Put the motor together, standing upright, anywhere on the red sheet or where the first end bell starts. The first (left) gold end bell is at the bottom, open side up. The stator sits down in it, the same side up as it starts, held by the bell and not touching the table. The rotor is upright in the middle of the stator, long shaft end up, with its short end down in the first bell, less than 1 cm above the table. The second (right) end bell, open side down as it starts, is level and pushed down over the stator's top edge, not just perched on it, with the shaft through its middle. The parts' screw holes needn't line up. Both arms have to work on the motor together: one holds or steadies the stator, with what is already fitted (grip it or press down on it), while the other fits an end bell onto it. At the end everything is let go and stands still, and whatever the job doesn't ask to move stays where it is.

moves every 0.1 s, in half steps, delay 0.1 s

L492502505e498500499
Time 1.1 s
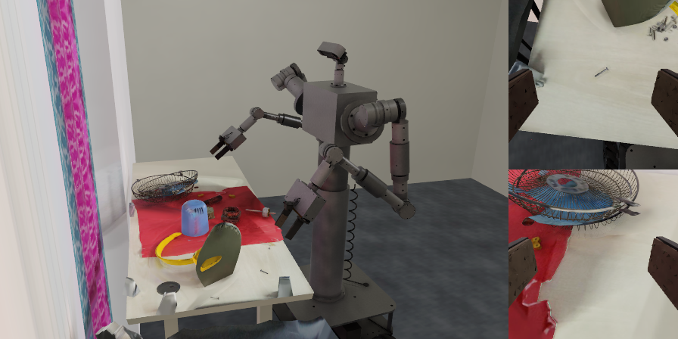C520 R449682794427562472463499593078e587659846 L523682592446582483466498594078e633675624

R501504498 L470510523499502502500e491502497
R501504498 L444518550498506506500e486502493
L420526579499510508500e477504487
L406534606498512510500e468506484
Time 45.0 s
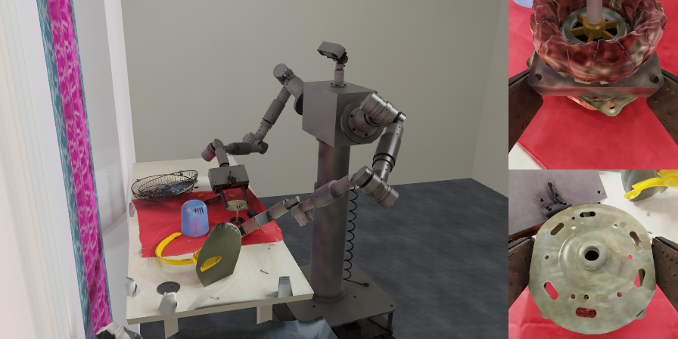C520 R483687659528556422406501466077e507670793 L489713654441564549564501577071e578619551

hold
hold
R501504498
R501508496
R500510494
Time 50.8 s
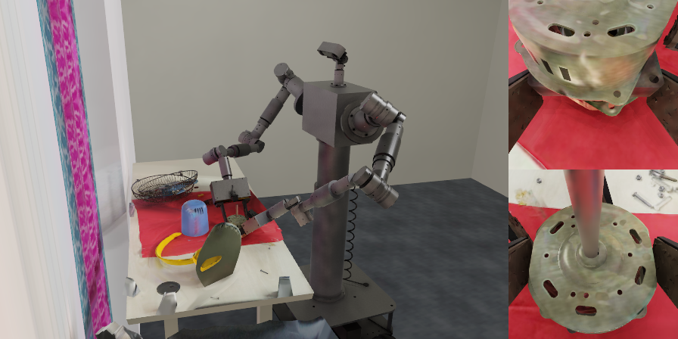C520 R483705658522574437406500467079e503667787 L489713654441564549564501577071e578619551

R499480497 L500500500500500500507
R498476499 L503498499500500500505
R500476500 L503498497
R500480500 L503498497
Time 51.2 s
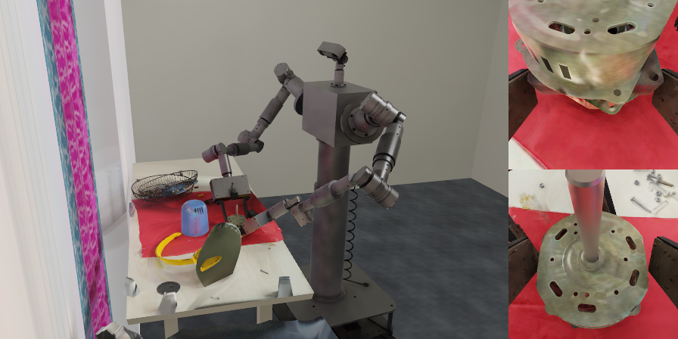C520 R483701658522574437406500466079e502666787 L489713654441564549564500577079e578618551

R500486500
R499486504 L506488496
R497484508 L512480491
R497482509 L513478488
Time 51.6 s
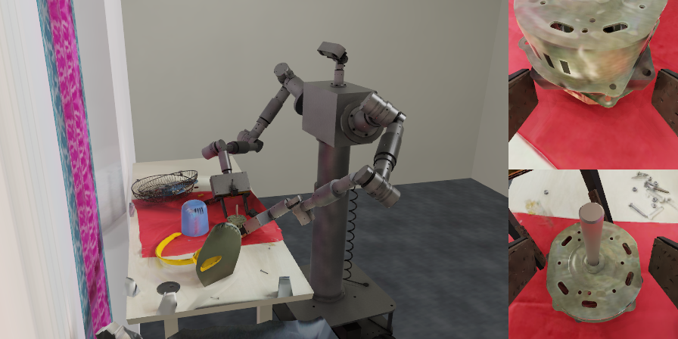C520 R483698659522574437406500466079e501666787 L491711653441564549564500577078e579616550

R496482511 L513478488
R498482512 L513476488
R499486508 L510482489
R499492504 L505492493
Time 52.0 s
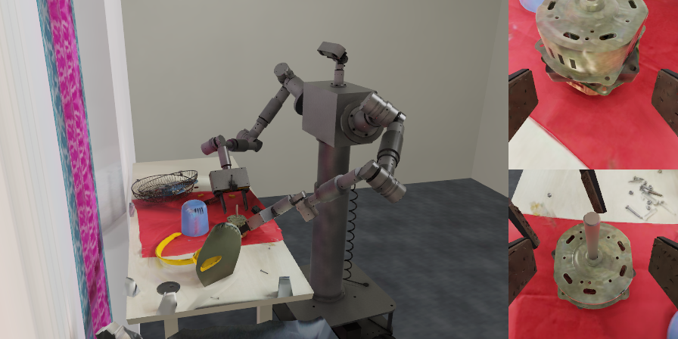C520 R482694661522574437406499466079e500666788 L493707651441564549564500577078e582612548

hold
hold
hold
hold
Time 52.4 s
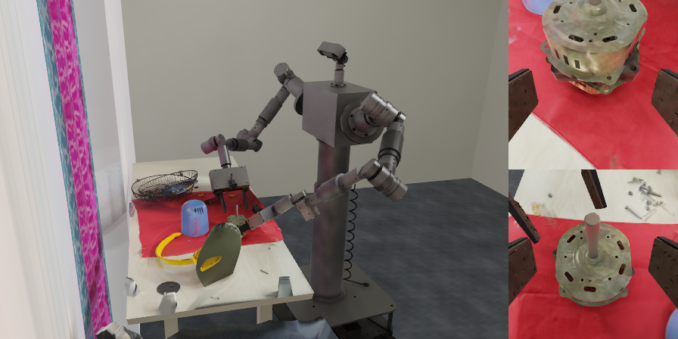C520 R482694661522574437406500466079e500666788 L493706650441564549564501577078e582612547

hold
hold
hold
hold
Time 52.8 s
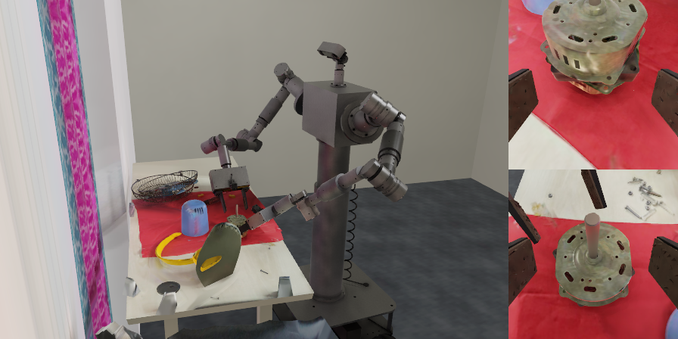C520 R482694661522574437406500466079e500666788 L493706650441564549564501577078e582612547

hold
hold
hold
hold
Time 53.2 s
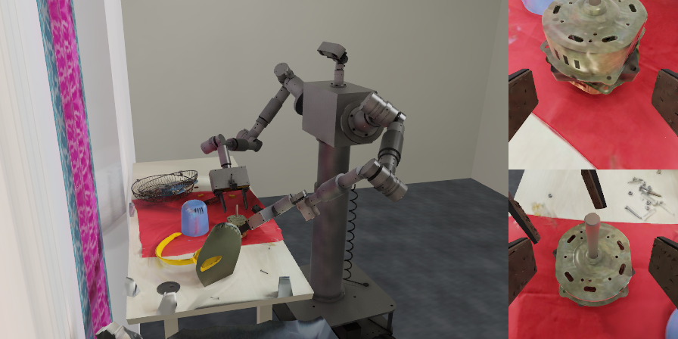C520 R482694661522574437406500466079e500666788 L493706650441564549564501577078e582612547

hold
hold
hold
hold
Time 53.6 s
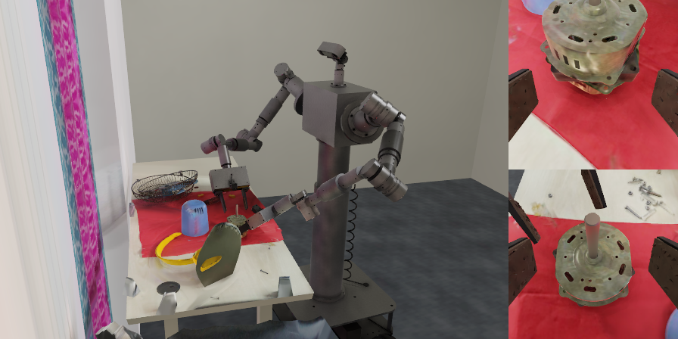C520 R482694661522574437406500466079e500666788 L493706650441564549564501577078e582612547

done
